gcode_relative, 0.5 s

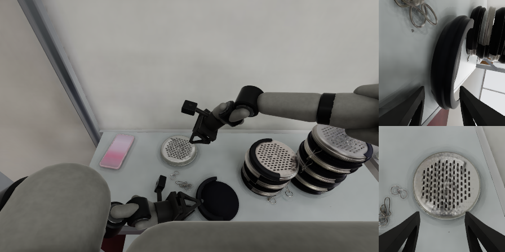R 507 33 126, 14 55 -82, 97 -25 0, 50. L 301 34 26, 32 -84 -43, 15 -40 90, 39. Base. Camera 65 63 618, 71 -2 -71, -1 -100 2

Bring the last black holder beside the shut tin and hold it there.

T2 G91 G1 X2.2 Y-10.9 Z-1.2 A0.1 B0.3 C-0.1 S39.9
M100 (base) 0.0 0.0 0.1
